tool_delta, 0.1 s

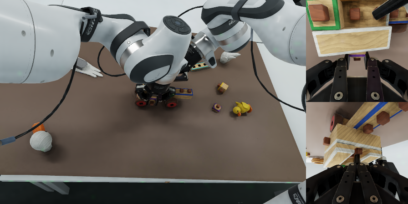R 129 583 464, -67 59 -46, 56 -1 -83, 0. L 99 618 388, 0 100 1, 100 0 1, 31. Camera 714, 14 84 53, 99 -16 0

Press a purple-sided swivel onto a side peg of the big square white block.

R526503515498504500500 L502505493499498496469
